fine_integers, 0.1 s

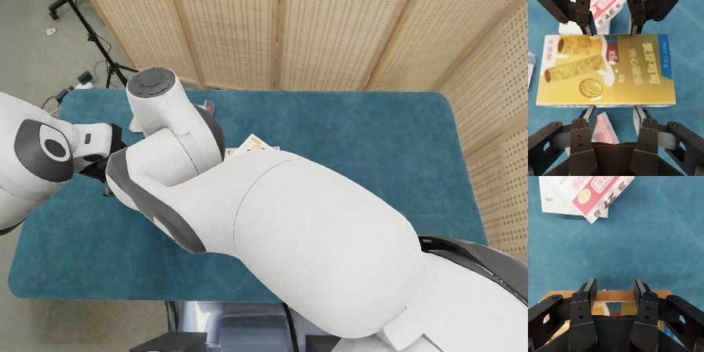R 489 178 190, -4 11 -99, -99 -14 2, 42. L 471 286 201, 4 -35 -93, -99 -13 0, 43. Camera 223 -28 847, 37 1 -93, 2 -100 0
48863,17847,19027,-23228,20201,1547,4202,47064,28582,20113,21591,-18925,3951,4251

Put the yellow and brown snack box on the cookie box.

49606,16160,19838,-22528,19892,2083,4193,48533,22683,19629,21159,-19000,4036,4243
